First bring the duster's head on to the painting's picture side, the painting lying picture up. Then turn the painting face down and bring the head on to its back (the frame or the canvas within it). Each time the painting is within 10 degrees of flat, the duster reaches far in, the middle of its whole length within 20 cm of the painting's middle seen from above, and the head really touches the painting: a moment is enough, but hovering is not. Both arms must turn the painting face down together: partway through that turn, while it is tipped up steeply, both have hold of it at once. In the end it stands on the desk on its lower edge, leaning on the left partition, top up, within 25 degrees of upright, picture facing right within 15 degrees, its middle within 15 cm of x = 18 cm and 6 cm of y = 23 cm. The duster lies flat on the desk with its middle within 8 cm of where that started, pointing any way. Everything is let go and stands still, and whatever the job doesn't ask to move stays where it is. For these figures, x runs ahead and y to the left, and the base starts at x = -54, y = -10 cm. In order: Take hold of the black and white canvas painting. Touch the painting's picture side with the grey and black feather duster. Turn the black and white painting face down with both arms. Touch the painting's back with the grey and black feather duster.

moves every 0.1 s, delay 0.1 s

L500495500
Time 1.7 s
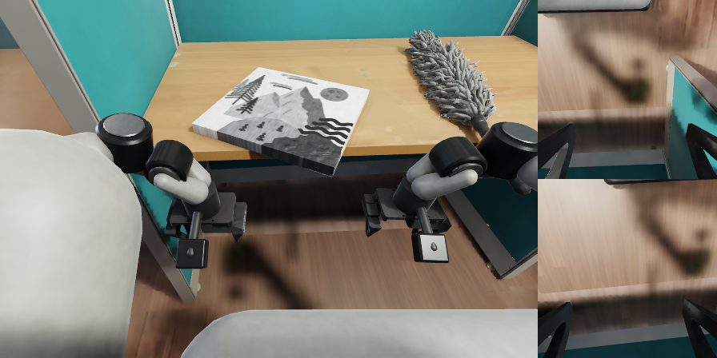C546 R560616321499600500400499505089e619559259 L472615319502600499400502503089e409538266

L500491499
L499479499
L499469499
L498457501
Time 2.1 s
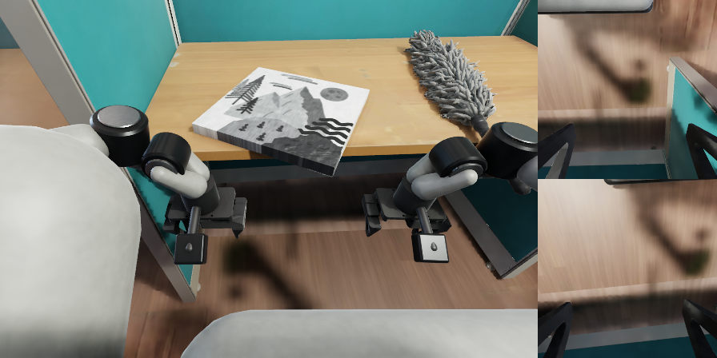C546 R560616321499600500400499505089e619559259 L473608319504600499400504501089e410533265

L497452500
L497455500e505467493
L498462500e505471493
L498473500
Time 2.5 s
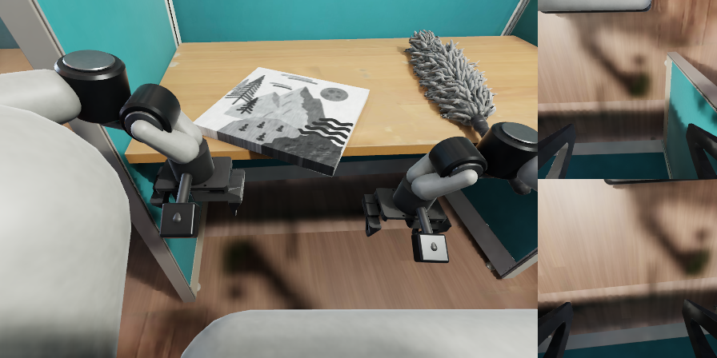C546 R560616321499600500400499505089e619559259 L473591319504600499400504502089e410523263

L497482501
L497493499
L497498499
L497500499
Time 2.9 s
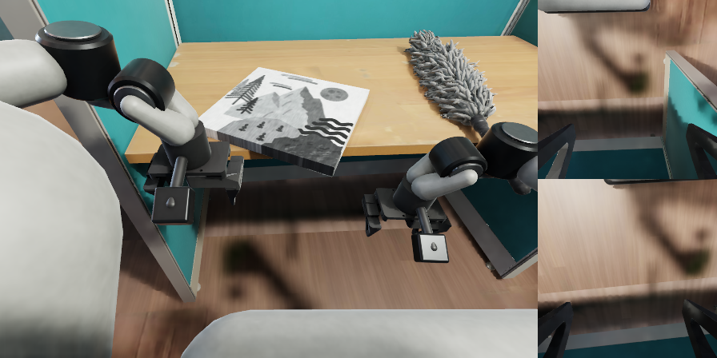C546 R560616321499600500400499505089e619559259 L473586319503600500400503502089e411519262

L498500498
L498500498
L498500498
hold
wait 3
